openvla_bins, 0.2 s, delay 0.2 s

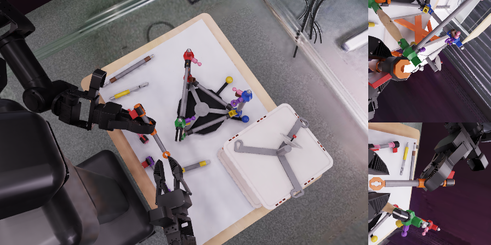R -54 117 891, -23 -85 47, 90 -37 -24, 27. L -98 12 885, 97 25 6, -5 42 -90, 19. Camera 1102, 0 -25 -97

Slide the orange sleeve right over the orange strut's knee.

129 132 126 128 128 128 77 128 128 128 128 128 128 0
